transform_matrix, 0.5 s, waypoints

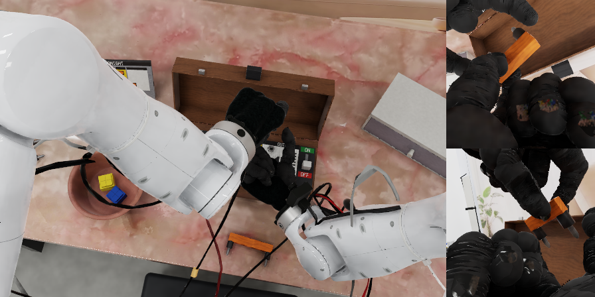R 438 -46 196, 90 5 42, -14 -90 41, 65, tips -10 -105 205, -7 -190 204, 8 -122 129, 21 -120 123, 31 -118 111. L 451 -56 210, 16 -42 -89, 98 -5 20, 10, tips 0 130 184, -5 157 187, -1 122 126, 9 123 120, 18 125 101. Camera 85 -24 957, 38 6 -93, 15 -99 0
right matrix: -0.405 -0.138 0.904 0.438 0.429 -0.902 0.055 -0.046 0.808 0.410 0.424 0.196; gripper: 0.065; thumb: -0.010 -0.105 0.205; index: -0.007 -0.190 0.204; middle: 0.008 -0.122 0.129; ring: 0.021 -0.120 0.123; little: 0.031 -0.118 0.111
left matrix: 0.128 0.978 0.162 0.451 0.906 -0.049 -0.420 -0.056 -0.403 0.200 -0.893 0.210; gripper: 0.010; thumb: 0.000 0.130 0.184; index: -0.005 0.157 0.187; middle: -0.001 0.122 0.126; ring: 0.009 0.123 0.120; little: 0.018 0.125 0.101

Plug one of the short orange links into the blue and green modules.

right matrix: -0.184 -0.178 0.967 0.374 0.263 -0.957 -0.126 -0.064 0.947 0.231 0.223 0.183; gripper: 0.067; thumb: -0.010 -0.106 0.205; index: -0.007 -0.189 0.204
left matrix: 0.085 0.990 0.115 0.434 0.956 -0.049 -0.288 -0.019 -0.280 0.134 -0.951 0.186; gripper: 0.000; little: 0.018 0.125 0.100
